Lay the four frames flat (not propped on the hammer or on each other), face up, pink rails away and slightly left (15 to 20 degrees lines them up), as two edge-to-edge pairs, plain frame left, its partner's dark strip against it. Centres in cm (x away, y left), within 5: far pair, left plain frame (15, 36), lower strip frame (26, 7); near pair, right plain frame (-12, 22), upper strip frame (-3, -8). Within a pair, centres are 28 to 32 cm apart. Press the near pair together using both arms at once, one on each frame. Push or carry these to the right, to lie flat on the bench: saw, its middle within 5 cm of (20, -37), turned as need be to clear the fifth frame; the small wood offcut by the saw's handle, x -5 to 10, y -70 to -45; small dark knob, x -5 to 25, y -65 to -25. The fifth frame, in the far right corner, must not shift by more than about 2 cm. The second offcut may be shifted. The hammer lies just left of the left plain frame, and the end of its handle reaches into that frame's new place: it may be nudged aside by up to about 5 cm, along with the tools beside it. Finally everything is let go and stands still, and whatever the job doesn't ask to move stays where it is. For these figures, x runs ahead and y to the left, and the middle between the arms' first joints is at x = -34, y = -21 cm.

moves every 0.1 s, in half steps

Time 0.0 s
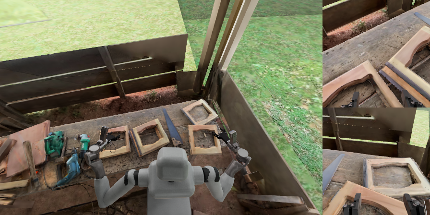C556 R616774375460526588591500542070e600792260 L398775370528558576594500466071e402776252

R497508508497492495500 L522510497499508502500
R493516515495486490500 L547522492499514504500
R491526527491476482500e579452503 L583540485497524503500
R488534536489468477500e602434510 L606552480494532504500e496476467
R487548538483464473500 L619558476494538506500e489466469
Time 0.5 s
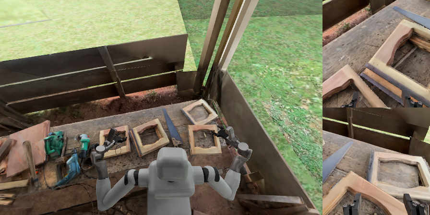C556 R614780381448538577580492559070e614782263 L416782367540560569586502448071e403774248

R485548539483462473500 L622564475491540508500
R486542542484462472500e594408559 L626564476494540506500
R487540544484462472500e592390566 L626562476495538509500
R489546541482462471500 L626560474493538508500
R491544541484462472500 L626558474494540506500
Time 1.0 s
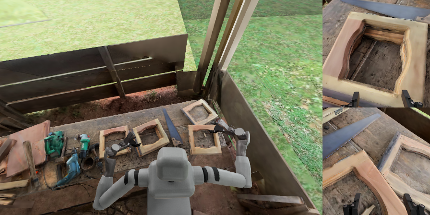C556 R609792391437561549552486584070e634761280 L447798362556567549563504423071e398769250

R492536544486462472500e533410606 L619554476496540507500
R495532547489464471500e498466615 L615552477496538507500
R494532551489460469500e486464626 L587538485496528505500
R486526561489458471500e480430639 L563528489497520503500
R491528560488456467500e471400646 L530514497499510502500
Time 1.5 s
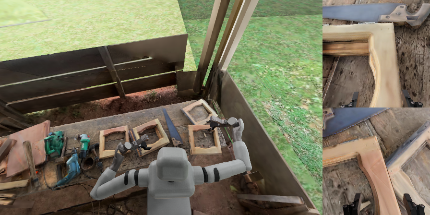C556 R604802399439575524524489596070e635750303 L469808357563571532542503409071e392767262

R499530561485454461500e452380659 L508502501
R509524556487458462500e442378649 L499500502
R525512552490462461500e435382639
R540496545497474465500e448402601
R547480537501486473500e464426564 Le495492503
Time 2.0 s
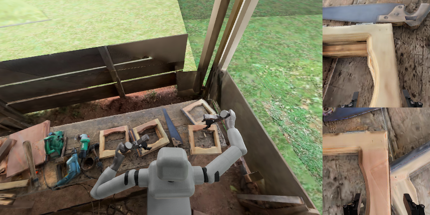C556 R601809405447585504500495600070e628737323 L470809357563571532541504409071e392767263

R538476525503496484500e482458528 Le495492503
R515488511502500494500
hold
hold
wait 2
R492508485 L517506499496500511500
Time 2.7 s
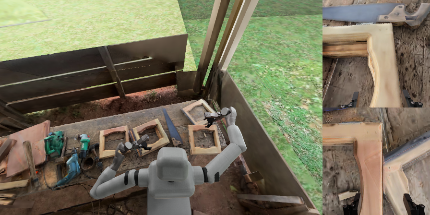C556 R604807407451587505499494600070e626732326 L470809357562572531542503409071e392767265

R483516467 L534514499491498522500
R488542467 L544526502490500530500
R490562478 L545540504490502537500
R492566485 L536542506492504523500
R494554492 L525540506498504506500
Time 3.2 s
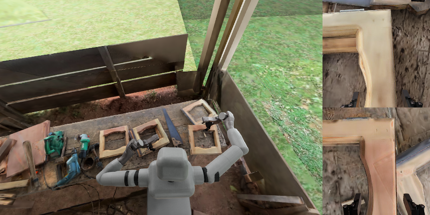C556 R601818403451587505499493600070e628734323 L478819357543587525541505409071e394772284

R494540500 L507546504
R496534501 L506542500
R496532501 L504540499
R494530500 L504538499
R496520499e496496507 L504524499499500502460
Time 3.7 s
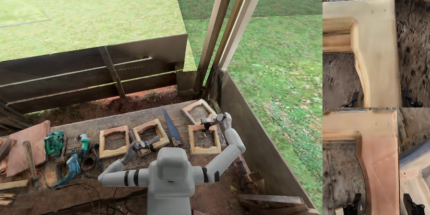C556 R600825403451587505499494600070e626737326 L479829358542587525541506409065e396775282

R499510497e499490504 L503510499500500500460
R502502501501500498460 L503502497498500499460
R499500502503500499460 L503502497498500499460
R500500500502500501460 L503502497498500499460
R500500500500500500460 L503502497e496494505
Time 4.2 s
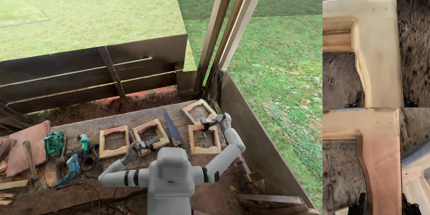C556 R600826403451587505499493600055e625736326 L479829358542587525541506409060e396775283

R500500500500500500460 L503502497e496494505
R500500500500500500460 L501502496
L501502496
L501502496
L501502496
L501502496
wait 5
R500494500 L499496502
R500488500 L497490508
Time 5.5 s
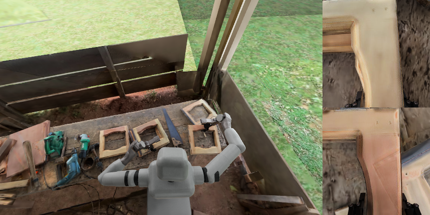C556 R600826403452587505499494600055e625736327 L479829358542587524541506409060e396774284

R500478500494500500490 L487492525498504499490
R499470502488502498490 L478494541
R497466508484502497490 L465494562506504502490
R495466509482500496490 L457494574508504503490
R497474509486500498490 L452494581507502504490
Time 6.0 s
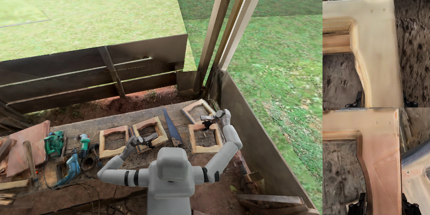C556 R600821402454588493500508600055e621735331 L475829366545587519535502406059e395771290

R495478509490500499490 L452494581505502504490
R503488503495500496490 L452494581507502504490
R509492503498498493490 L454494582507500504490
R504494501 L456494582508498503490
R499494502 L459494581506498502490
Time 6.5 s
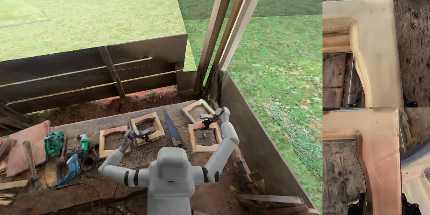C556 R600819402456589489499512599055e616730336 L467829381546587517531502405059e396770299

R499494504 L461496580505498504490
R497494503 L462496578505496504490
R497494503e506504494 L463496574505496504490
R497494501e506504494 L464496570505496504490
L470496558505496504490
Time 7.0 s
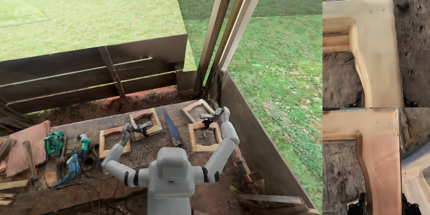C556 R600818403456589490499511599055e616730336 L461829394546587517531502405058e399769307

L474496546505496504490e501484521
R500500500 L500500500500500500490
R500500500 L500500500500500500490
L503500497
L503500505
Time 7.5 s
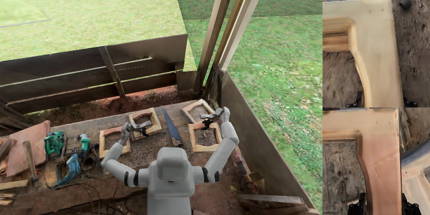C556 R600819403456589489500512599055e616730336 L460829395546587516531501405058e399767308

R497496501 L503500503
R497496501 L503500503
L502494507506498502490
L501488509511496506490
L496488520509498503490
L490490530506500500490
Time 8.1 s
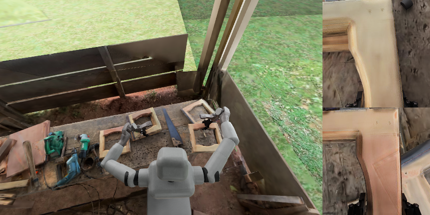C556 R600819403455589489499512599055e616730336 L460829395545587518531503405058e398767308

L488494536
L486498537506498502490e503488518
L487496527505498504514e498486512
L487496519505498504513
L489496515505496504511
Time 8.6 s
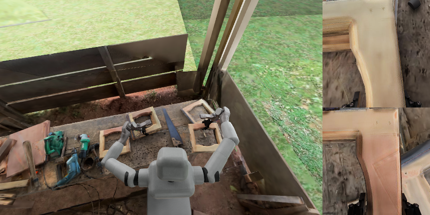C556 R600819403455589489499512599055e616730336 L459830399545587519531504405068e399766310

L492494512
L494494511
L494494511
L494494511
L494494511
L494494511
L495494509
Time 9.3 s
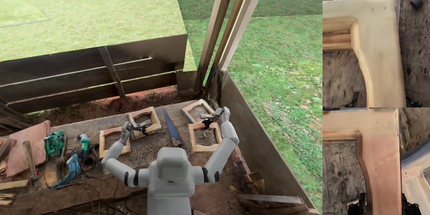C556 R600819403455589489499512599055e616730336 L459829400544587520532505405070e399766310

L497496508
L498496506
L498496506
L498496506
L498496506
L498496506
L498496506
L499496504
L499498504
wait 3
R488500498501498498490 L500472500
R475500498501496498490 L500448500
R457500496498492499490 L478426484501502498500
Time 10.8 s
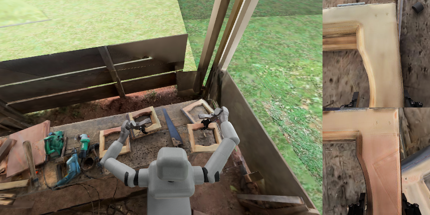C556 R596818403456589489498511599055e616729337 L457822400544587521533506406071e397763309

R444502496498492499490 L458420463
R423502496500488500490e494500506 L421454440498506499500
R412500492498486499490e489502509 L404488422497508497500e443440418
R401500495497486503490 L387512410492504497500e446434408
R401504493497484501490 L385514409494504500500
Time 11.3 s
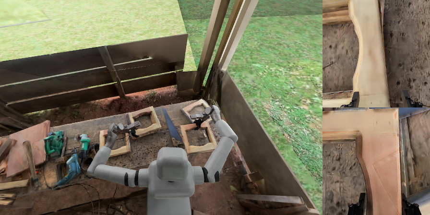C556 R576818402458589483487513598055e612728340 L435813386547586520529506404071e385749293

R403506493497484501490 L387512410494504500500
R402504491497484501490 L387512410494504500500
R400504490498486499490 L386512412494504498500
R399504488498486499490 L385512409492504497500
R398502483497486501490 L383514409492504499500
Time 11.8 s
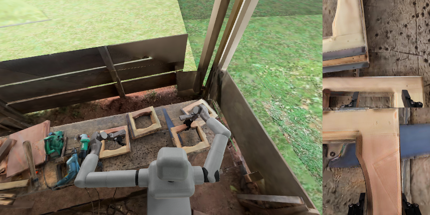C556 R552818401460589477475514596055e602727346 L407812366550585517524505403071e381731277

R395504480497490501490 L385514407492504499500
R393506473497492501490 L392512412492502499500
R391506466499494502490 L395510415492502499500
R390506462 L421510434494502498500
R389504459 L443510450
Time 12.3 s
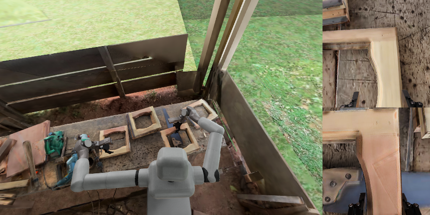C556 R526820394461589475472514595055e592727350 L382813349551585514521503402071e381723273

R387502459 L475508468e500490506
R388502457 L492506480
R389504455e454522512 L504508489
R389506455e450530511 L503506491
R389508455 L504504493
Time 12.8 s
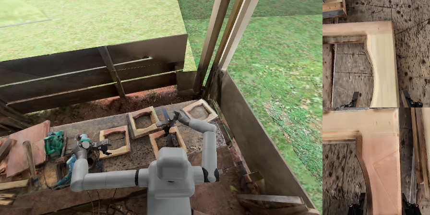C556 R498820385461589475471514595055e580730353 L380813347551585514521503402071e381722274

R392508456 L505506491
R399510460 L505506491
R405512462 L505506491
R413516465499498502490e446542497 L505506491
R416518466e449546494 L505506491
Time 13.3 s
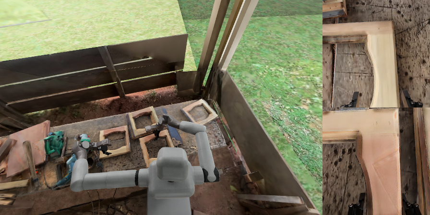C556 R475823377462589476470513595055e565735353 L380813347551585514521503402071e381722274

R421522465499500504490 L505506491e501492511
R425522467 L504506493e501490511
R449528477502500501490 L500504494
R465532484504500501490 L499502496
R486532491e494536492
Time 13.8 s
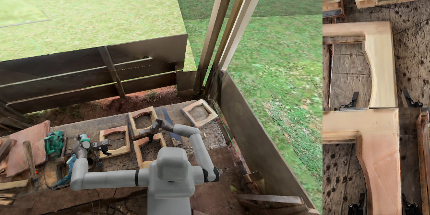C556 R462829373461589478470510595055e555742351 L380814347552585512521502402071e381721275

R496530492e501536492
R496516492
R497506495
R496500494499500502515
R496500494499500502515
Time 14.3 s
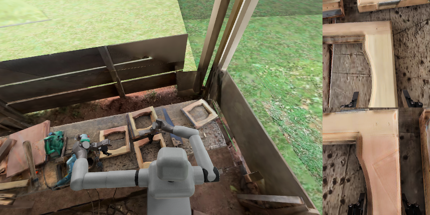C556 R461831372460589478470510595061e555746350 L380814347552585512521502402071e381721275

R497502495499500502513
R503506499
R503506499
R503506499
R503506499
R503506499
R501504498
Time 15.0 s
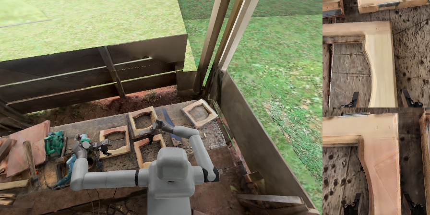C556 R461832372459589477470510595069e556746351 L380814346552585512521501402071e381721275

hold
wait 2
R502478501 L508518496497500503500
R500454500 L513538494496500507500
R528430499502504501500 L521554492497502509500
R559426494503508499500 L523562493497502508500
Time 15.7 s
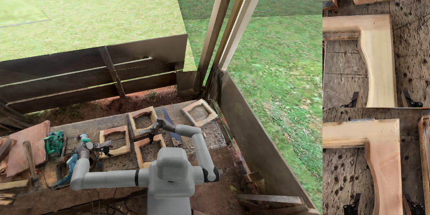C556 R465823370460589478472511595069e563742352 L382822345546588510521501402071e381722275

R597452492504512499495e627490504 L520554496
R618478486504516499495e645512489 L515544499
R630496477500518500493 L508538503
R630496476502518501500 L506536502
R630496477503518499494 L505522504500498500460
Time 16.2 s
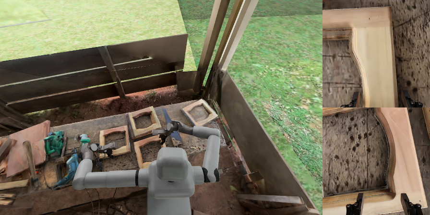C556 R496818367458590488487507599061e597742346 L385832345546588510520500402064e381727276

R630496476503518499500 L503508503500498500460
R630496477503518499494e619510421 L501502503500500500460
R631498478501520498500e612508409 L500502500500500500460
R628498477500520500495 L500502500500500500460
R630498477503518499500 L502502501500500500460
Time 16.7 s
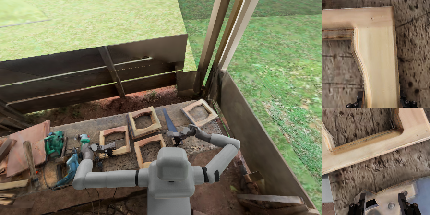C556 R528818362458591497503504600053e625741325 L385832345546588510521500402056e381728276

R631498478503518497494
R633498481503520497495
R632496483504520499494e558480370
R633496481503520499500e544478367
R625500478501520498495
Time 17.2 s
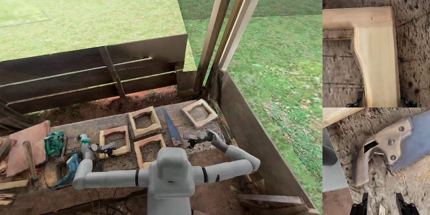C556 R561817357459591506518501598045e640735295 L385832345546588510521500402056e381728276

R618500482503518497500
R591500486503514499500
R565500488501512498500
R534502492499506497500
R511502497
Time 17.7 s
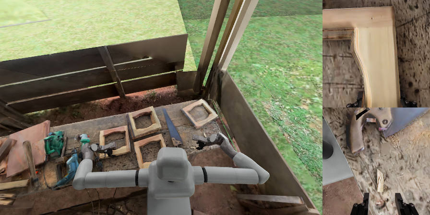C556 R578817354462592511527500596043e642730280 L385832345546588510521500402056e381728276

hold
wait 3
R488520504499498502500 L502496501
R476538509 L501488503
R473550504499498502500 L504488518500496500490
R476554503 L507490536500492500490
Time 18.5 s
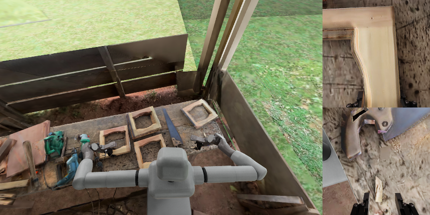C556 R574824356461591512526499596043e641732285 L385832347546588510523499403056e381729276

R484548499 L508494551502488501490
R489538496 L509494556503488499490
R494532498 L507494557503490499490
R494532498 L501492559504492499490
R496520499 L494492561504494499490
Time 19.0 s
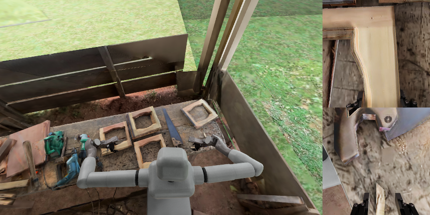C556 R572833356461591511526499597043e641735291 L387832358544589513530498405056e381739279

R497510497 L490490562
R498504499500500500460 L487490565
R499504497500498500460 L487490565
R500504500500500500471 L491492558
R500504500498500499486 L498492550
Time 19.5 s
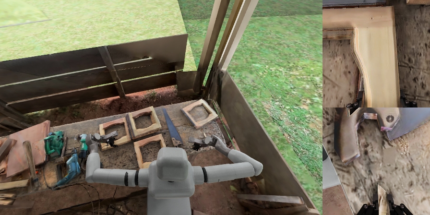C556 R572834356460591511525499597014e641735291 L384832370544589513531499405056e384751288

R501502498498500499486 L503498535
R503502499500500500486 L505502523
R503488499 L502502513503500499515e498488512
R503476499 L504502508501500498515e497482509
R501466503 L501500503500500500513
